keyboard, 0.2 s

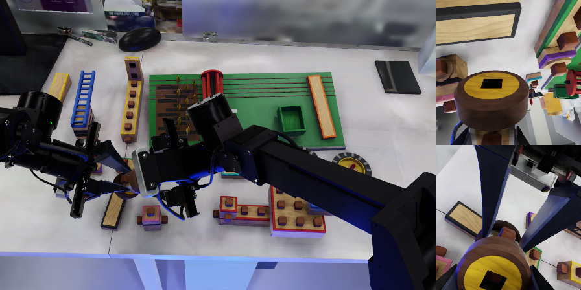R -94 598 342, -80 60 4, -28 -43 86, 51. L -136 610 344, 75 65 8, 4 -18 98, 31. Camera 700, 4 82 57, 100 -5 0

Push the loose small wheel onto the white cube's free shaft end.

R> x35 L> s1 x31
